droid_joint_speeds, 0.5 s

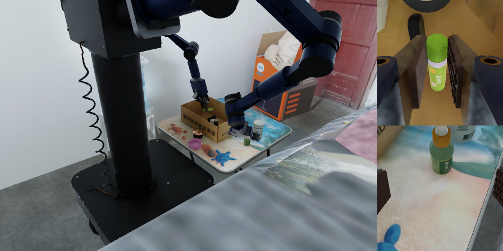R joints -55 64 -83 -30 40 113, 428 -222 98, 66 34 -67, 45 -89 -1, 73. L joints 29 89 -37 102 -39 -51, 496 124 88, 23 -13 -96, 4 99 -13, 15. Camera -423 -823 786, 55 65 -53, 76 -65 0

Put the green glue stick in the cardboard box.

[0.00, 0.00, 0.00, 0.00, 0.00, 0.00, 0.00, 0.03, 0.04, 0.09, 0.02, 0.04, -0.05, 1.00]
